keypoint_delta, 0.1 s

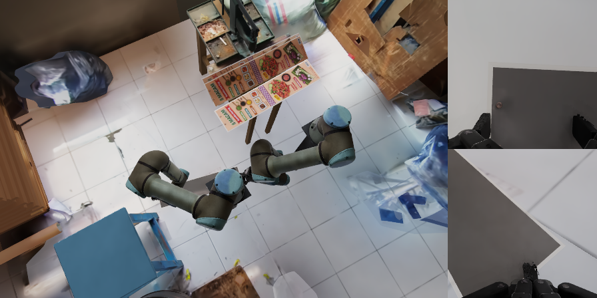R 116 2232 460, -59 77 26, 41 0 91, 0. L -389 2245 314, 5 100 3, 95 -6 31, 88. Camera 2247, 0 96 27, 100 0 0

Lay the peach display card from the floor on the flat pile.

R500500500 L504500501500500500500500501
